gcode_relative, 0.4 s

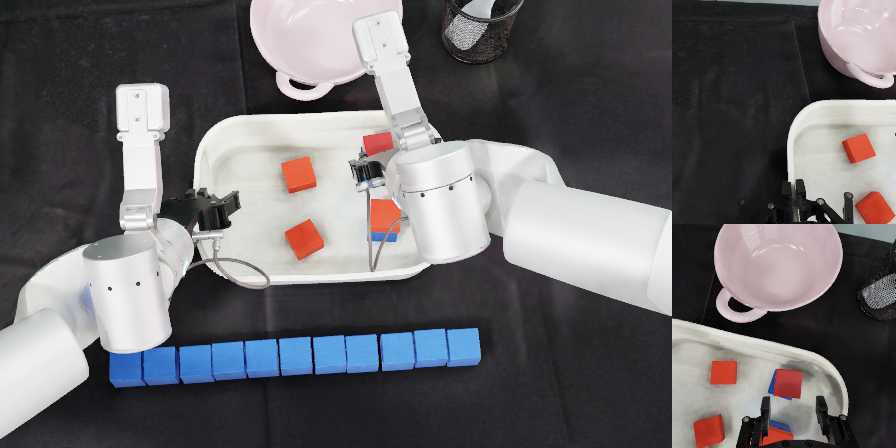R 539 -60 98, 53 8 -84, 23 -97 5, 44. L 515 139 67, 64 -14 -76, -4 -99 15, 4. Camera 91 22 1110, 35 -2 -94, -6 -100 0

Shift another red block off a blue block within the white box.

T1 G91 G1 X10.6 Y3.3 Z-0.5 A1.4 B-1.3 C-4.0 S44.7
T2 G91 G1 X0.0 Y0.0 Z0.0 A0.0 B0.0 C0.0 S0.0
